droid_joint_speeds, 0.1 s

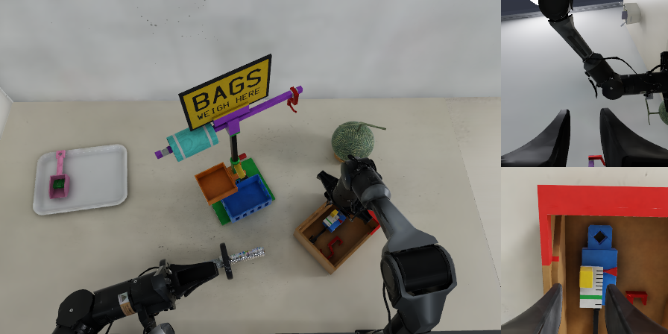R joints 11 104 -68 0 56 60, 337 -247 89, 2 -2 -100, -76 -65 0, 32. L joints -20 43 -23 73 -57 29, 126 62 356, 28 -96 7, 11 -4 -99, 23. Camera -2 -7 1046, 43 -1 -90, -2 -100 0

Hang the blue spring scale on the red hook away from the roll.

[-0.01, 0.01, -0.01, 0.00, 0.02, -0.01, 0.69, 0.00, 0.00, 0.00, 0.00, 0.00, 0.00, 0.77]
